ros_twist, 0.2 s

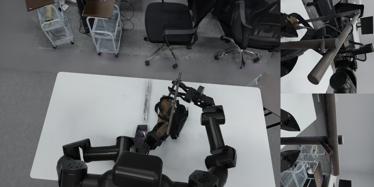R 593 -169 283, 49 86 -15, 87 -49 0, 40. L 324 -141 277, 72 -58 -39, -63 -77 0, 40. Camera 74 -2 1404, 37 2 -93, 8 -100 1

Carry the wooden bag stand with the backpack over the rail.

right_twist: {linear: {x: 0.003, y: 0.001, z: -0.004}, angular: {x: 0.00, y: 0.00, z: 0.00}}
right_gripper: {position: 0.000}
left_twist: {linear: {x: 0.004, y: 0.000, z: 0.000}, angular: {x: 0.00, y: 0.01, z: 0.02}}
left_gripper: {position: 0.000}
